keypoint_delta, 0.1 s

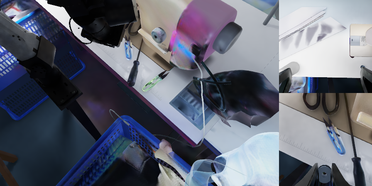R -88 464 407, 14 90 42, 94 1 -34, 19. L -356 262 786, 31 89 33, 73 0 -68, 98. Camera 559, -2 89 45, 100 2 0

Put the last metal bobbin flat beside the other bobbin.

R480502525498503493490502498
